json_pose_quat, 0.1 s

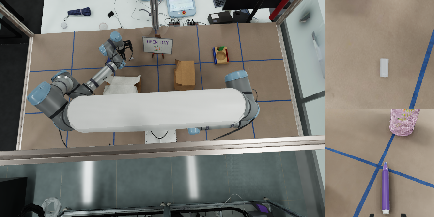R 136 -273 86, 19 -52 -83, -94 -35 0, 40. L 664 290 81, 0 0 -100, -96 -28 0, 40. Camera -189 -24 1645, 22 0 -98, -6 -100 -1
{"right": {"position": [0.136, -0.273, 0.086], "rotation": [0.167, 0.786, -0.546, 0.238], "gripper": 0.040}, "left": {"position": [0.664, 0.290, 0.081], "rotation": [0.000, -0.799, 0.602, 0.003], "gripper": 0.040}}

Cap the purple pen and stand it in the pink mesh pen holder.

{"right": {"position": [0.139, -0.280, 0.077], "rotation": [0.166, 0.787, -0.545, 0.238]}, "left": {"position": [0.666, 0.279, 0.072], "rotation": [0.000, -0.799, 0.602, 0.002]}}
